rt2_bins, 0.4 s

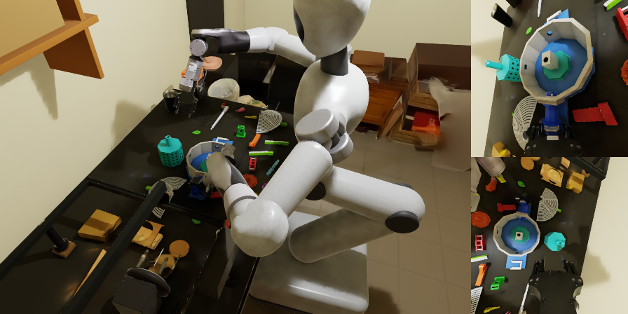R 539 -30 253, 19 40 -89, 95 16 28, 44. L 416 171 44, 52 -25 -82, -84 -2 -54, 47. Camera 44 879 976, 21 -69 -69, -96 -29 0

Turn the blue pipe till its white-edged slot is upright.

0 128 128 128 128 128 128 93 129 129 128 128 163 127 243
